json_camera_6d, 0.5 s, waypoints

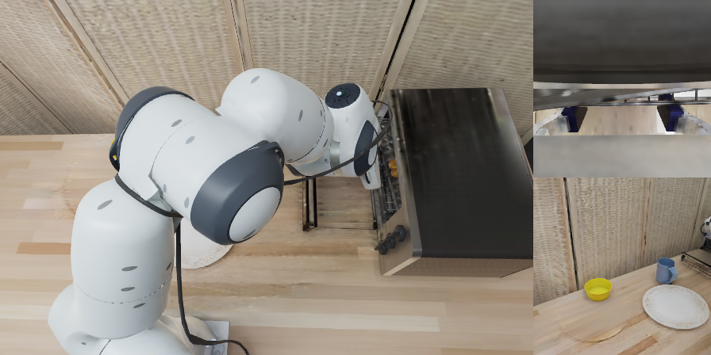R 280 -39 915, 45 40 79, -4 90 -44, 75. Camera 919, -6 -44 -89
{"arm": {"position": [0.280, -0.039, 0.915], "rotation": [0.891, -0.168, -0.422, -0.037, 0.899, -0.437], "gripper": 0.075}}

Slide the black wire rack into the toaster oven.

{"arm": {"position": [0.300, -0.042, 0.909], "rotation": [0.902, -0.163, -0.399, -0.034, 0.896, -0.444], "gripper": 0.075}}
